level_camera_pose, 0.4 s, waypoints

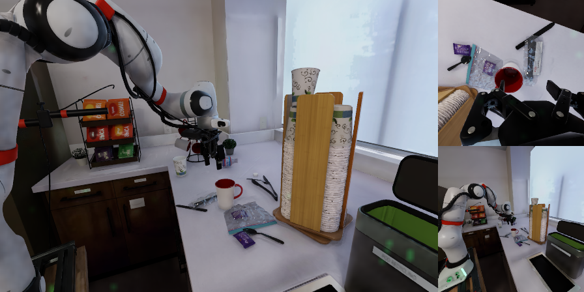R -41 306 758, 5 100 -7, -58 9 81, 88. Camera 481, -1 27 96, 100 5 0
R490576439505600493442509581088

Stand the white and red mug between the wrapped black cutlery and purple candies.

done
